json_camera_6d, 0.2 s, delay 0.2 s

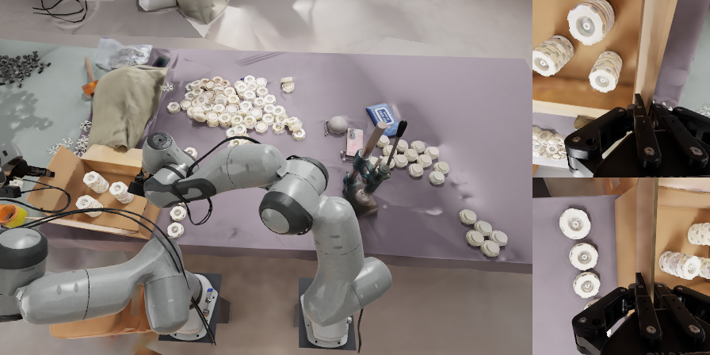R -433 55 1080, -38 47 79, -91 -32 -25, 7. L -837 -12 1097, 18 14 97, -98 -6 19, 6. Camera 1171, 0 -46 -89
{"right": {"position": [-0.433, 0.055, 1.080], "rotation": [-0.132, 0.824, -0.551, -0.914, -0.316, -0.253], "gripper": 0.007}, "left": {"position": [-0.837, -0.012, 1.097], "rotation": [-0.087, 0.988, -0.129, -0.979, -0.061, 0.194], "gripper": 0.006}}

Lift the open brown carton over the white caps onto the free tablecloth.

{"right": {"position": [-0.434, 0.060, 1.073], "rotation": [-0.132, 0.824, -0.551, -0.914, -0.316, -0.253], "gripper": 0.000}, "left": {"position": [-0.838, -0.008, 1.090], "rotation": [-0.086, 0.988, -0.128, -0.980, -0.061, 0.190], "gripper": 0.000}}
